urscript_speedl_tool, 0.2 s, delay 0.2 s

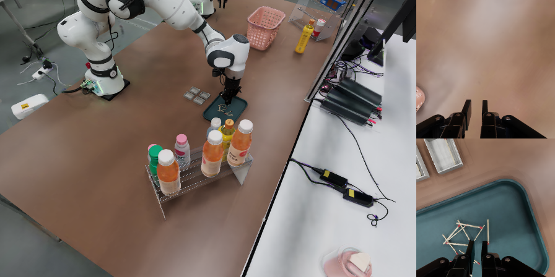R 160 843 862, -2 100 -3, 78 3 63, 12. L 117 592 1380, 0 100 -8, -99 -1 -13, 18. Camera 884, 5 81 59, 100 -6 0

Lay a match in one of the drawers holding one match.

speedl(in_tool([0.003, -0.001, 0.013, 0.02, 0.01, -0.01]), a=5) # right
rq_move(218) # right
speedl(in_tool([0.000, 0.000, 0.000, 0.00, 0.00, 0.00]), a=5) # left
rq_move(203) # left
